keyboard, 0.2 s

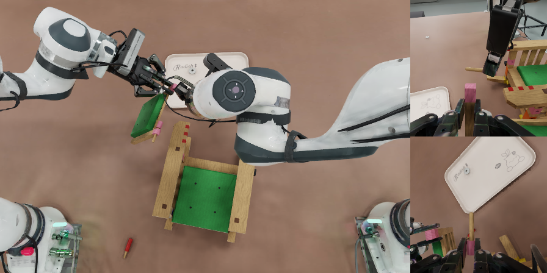R -56 786 384, -27 89 36, 76 43 -49, 12. L -119 797 439, 80 55 -24, -29 1 -96, 14. Camera 1034, -2 94 35, 100 2 0

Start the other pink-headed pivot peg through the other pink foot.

R> a24 r15 s9 i2 q5 j1 x12 L> x14
